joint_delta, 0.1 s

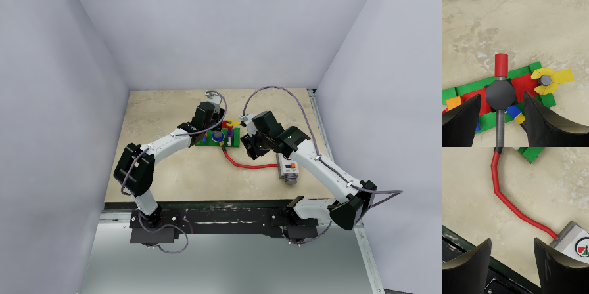R joints 39 72 71 -55 1 0, 233 -125 216, 45 35 -82, 61 -79 0, 49. L joints -37 99 70 0 -11 -9, 418 26 173, 80 -36 -48, -39 -92 5, 50. Camera -163 8 966, 48 0 -88, -1 -100 -1

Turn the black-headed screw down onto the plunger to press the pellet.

R500500500500500500501 L501502506508493495501
